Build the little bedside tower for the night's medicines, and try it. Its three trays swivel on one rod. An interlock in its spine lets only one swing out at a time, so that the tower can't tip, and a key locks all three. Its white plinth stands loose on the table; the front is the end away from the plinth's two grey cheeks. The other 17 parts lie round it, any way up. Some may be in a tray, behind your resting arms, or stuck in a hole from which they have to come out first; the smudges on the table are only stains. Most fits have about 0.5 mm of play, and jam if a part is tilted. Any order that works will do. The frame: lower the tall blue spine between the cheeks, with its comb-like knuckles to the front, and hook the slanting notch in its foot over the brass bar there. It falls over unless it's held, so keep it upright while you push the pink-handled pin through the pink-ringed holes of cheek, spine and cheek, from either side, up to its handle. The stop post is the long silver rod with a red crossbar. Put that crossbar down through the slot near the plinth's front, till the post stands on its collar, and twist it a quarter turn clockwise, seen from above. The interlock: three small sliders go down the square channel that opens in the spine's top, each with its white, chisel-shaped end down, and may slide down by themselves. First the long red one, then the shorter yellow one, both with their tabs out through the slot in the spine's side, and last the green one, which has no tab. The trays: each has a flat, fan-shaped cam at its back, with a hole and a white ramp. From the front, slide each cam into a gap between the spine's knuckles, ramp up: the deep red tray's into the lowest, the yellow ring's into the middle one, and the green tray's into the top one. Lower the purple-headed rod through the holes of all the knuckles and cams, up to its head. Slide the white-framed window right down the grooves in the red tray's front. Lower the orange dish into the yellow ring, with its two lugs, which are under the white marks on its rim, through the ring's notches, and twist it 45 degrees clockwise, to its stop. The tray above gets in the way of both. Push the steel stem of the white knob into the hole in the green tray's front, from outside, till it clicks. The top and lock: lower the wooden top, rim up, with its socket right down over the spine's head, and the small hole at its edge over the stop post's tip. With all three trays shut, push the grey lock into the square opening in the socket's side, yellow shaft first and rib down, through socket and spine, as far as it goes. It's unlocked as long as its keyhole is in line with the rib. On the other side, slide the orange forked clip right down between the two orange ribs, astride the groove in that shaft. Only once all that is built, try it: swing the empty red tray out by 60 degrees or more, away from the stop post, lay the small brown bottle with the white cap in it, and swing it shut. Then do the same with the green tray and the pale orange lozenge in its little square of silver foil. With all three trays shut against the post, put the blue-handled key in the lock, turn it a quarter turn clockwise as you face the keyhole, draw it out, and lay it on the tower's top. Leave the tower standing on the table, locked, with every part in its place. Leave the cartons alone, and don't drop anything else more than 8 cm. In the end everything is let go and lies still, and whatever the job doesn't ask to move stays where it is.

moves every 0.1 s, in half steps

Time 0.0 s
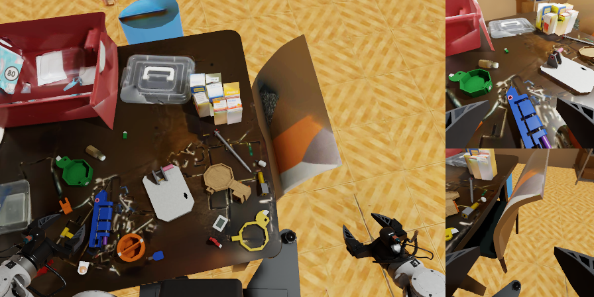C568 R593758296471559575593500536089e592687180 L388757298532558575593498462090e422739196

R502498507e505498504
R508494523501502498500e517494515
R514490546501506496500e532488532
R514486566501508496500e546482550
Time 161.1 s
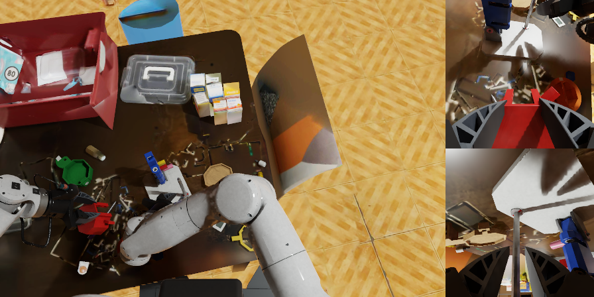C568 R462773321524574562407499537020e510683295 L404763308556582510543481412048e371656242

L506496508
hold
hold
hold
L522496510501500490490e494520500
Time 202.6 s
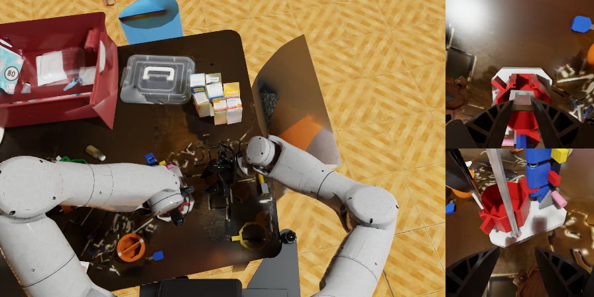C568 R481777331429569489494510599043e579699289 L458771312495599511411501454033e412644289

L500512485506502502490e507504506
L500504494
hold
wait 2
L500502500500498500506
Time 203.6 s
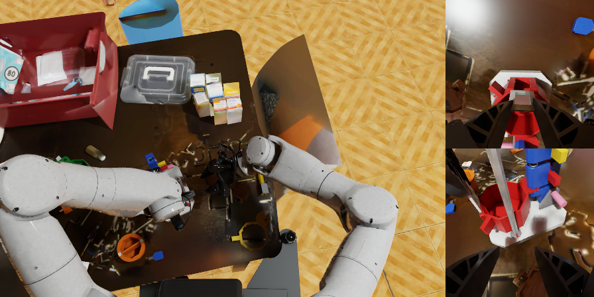C568 R481777331429569489494510599043e579699289 L458773310495599513411501454033e413645290

L499508502
L499508502
L500510500
L500508500
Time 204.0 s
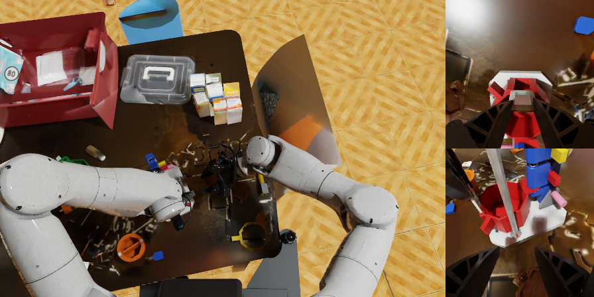C568 R481777331429569489494510599043e579699289 L458774310495599513411501454034e413646290

hold
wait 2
L500504500
L500508500
L499510502
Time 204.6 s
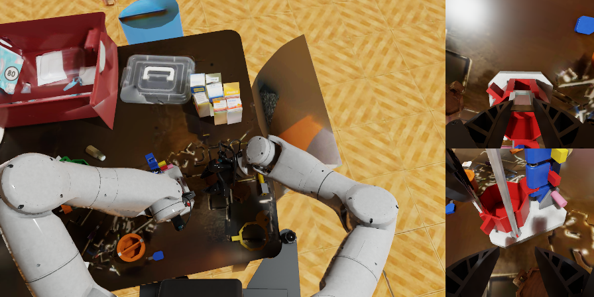C568 R481777331429569489494510599043e579699289 L458775310495599513411501454034e413647291

L499510502
L499510502
L499508502
L499508502
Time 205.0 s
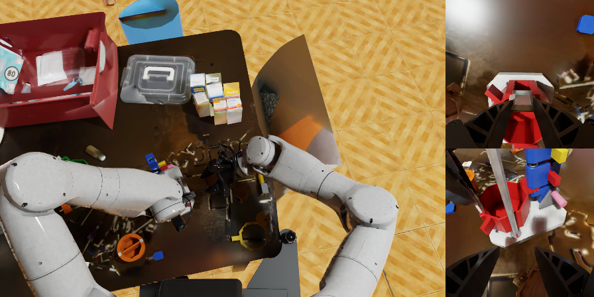C568 R481777331429569489494510599043e579699289 L458777310495599512411501454034e414648292

L499508502
L499508502
L499506502
L499506502
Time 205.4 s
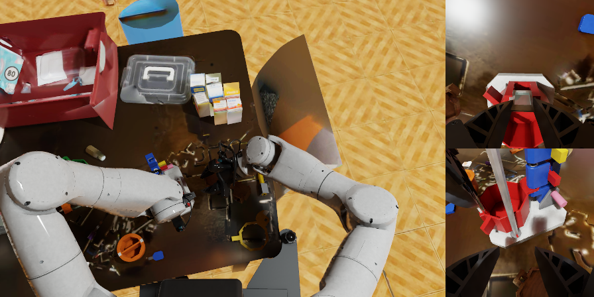C568 R481777331429569489494510599043e579699289 L458778311495599512411501454034e414649292

L499506502
L499506502
L499506502
L499508502
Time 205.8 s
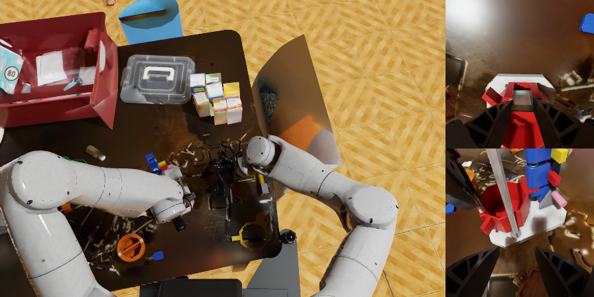C568 R481777331429569489494510599043e579699289 L458779311495599512411501454034e415650293

L499508502
L499504502
hold
hold
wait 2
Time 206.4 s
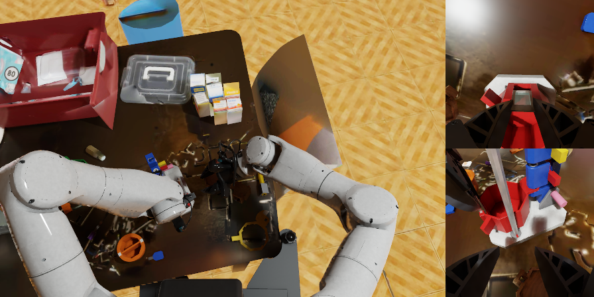C568 R481777331429569489494510599043e579699289 L458780311495599512411501454034e415650293

L499500502500498500514
L499500502500498500509
hold
hold
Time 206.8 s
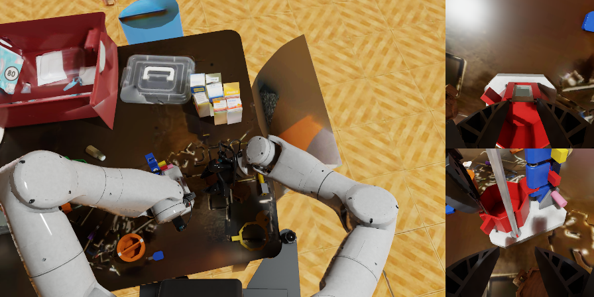C568 R481777331429569489494510599043e579699289 L458780311495599513411501454043e415650293

hold
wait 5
L501476496e494482490
L505434491e484452468
L506422493e482444462
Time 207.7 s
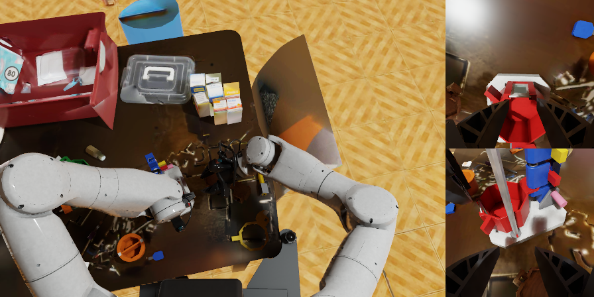C568 R481777331429569489494510599043e579699289 L458773309494599511412500453043e413646291

L504452501e490466476
L501484502
hold
hold
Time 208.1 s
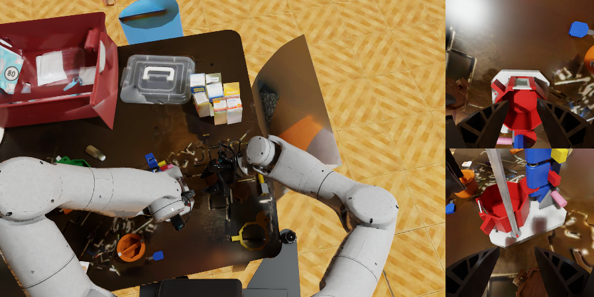C568 R481777331429569489494510599043e579699288 L459769310495599513412501453043e412643288

hold
R514496525503508503500e510500494
R542488572509524511500e526502482
R556486587513528514500e531504478
R538494548507516506500e519502485
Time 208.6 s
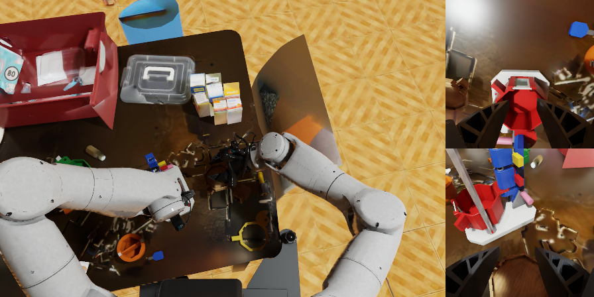C568 R488775342424565502506504600043e583699286 L459769309495599513412501453043e412643288

R512498510
hold
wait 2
L509508492497500495500e499506504
L535530471484494483500e498524514
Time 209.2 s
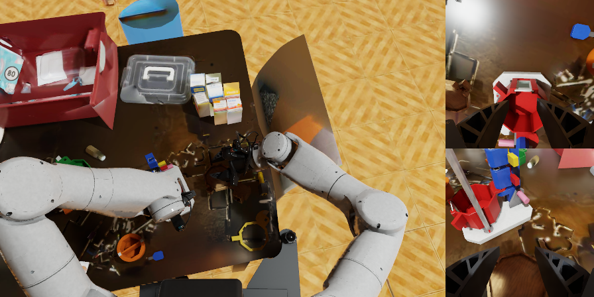C568 R489774343424565503507503600043e583699286 L461770308498600510412503453043e412644289

L570554443469486468500e496550528
L602566427459478455500e494576536
L629564418450466442500e492596537
L643554428448452435500e489610532
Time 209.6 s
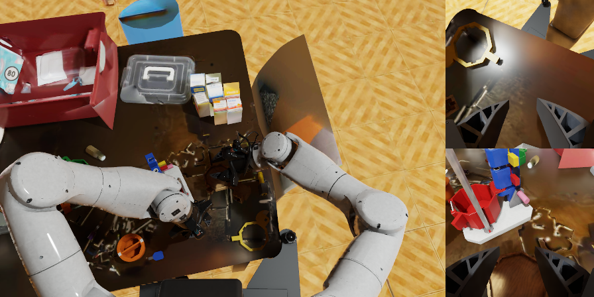C568 R489774343424565503507503600043e583699286 L485781293536592483427517434043e411659294

L640540454450440436500e489620524
L624532487453430439500e488624513
L596534521457424446500e489622503
L560540544462422458500e490612493
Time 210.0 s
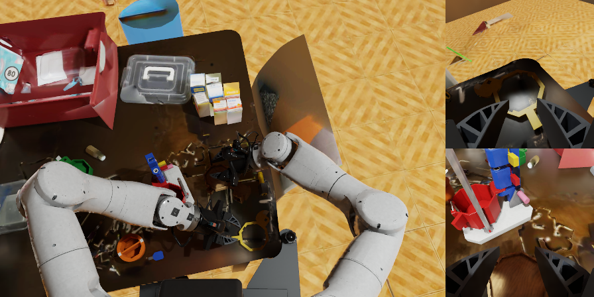C568 R489774343424565503507503600043e583699286 L510785294579560489477513403043e409681297

L526546553469430470500e491594487
L504544545478446481500e494572486
L494536527488466492500e495544488
L493518509494486498500e497520495
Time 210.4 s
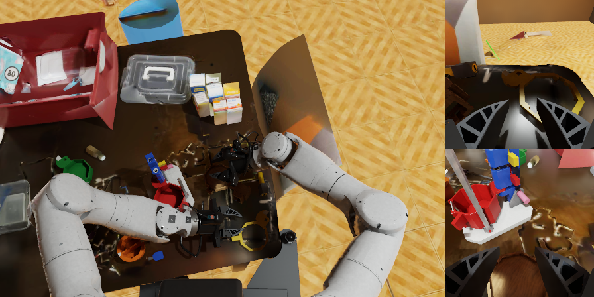C568 R489774343424565503507503600043e583699286 L512792302586550510511500401043e408694295

L497506503
L497502503
L498502501
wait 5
L508508500500500500487
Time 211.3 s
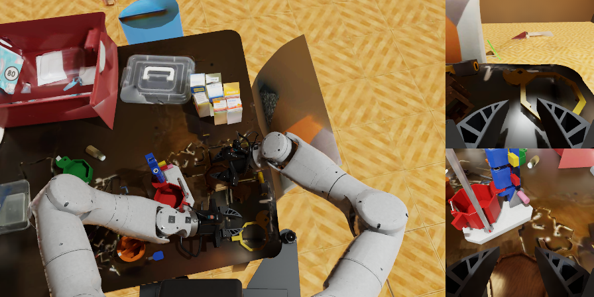C568 R489774343424565503507504600043e583699286 L512792302586550510512500401040e408694295

L520514502500500500487
L520512502500500500493
L520512502
L522514502
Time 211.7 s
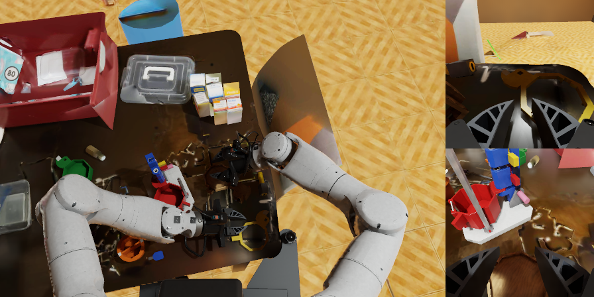C568 R489774343424565503507504600043e583699286 L516795303586550511512500401031e411697296

L521512500
L519512499
L520514502
L518510501
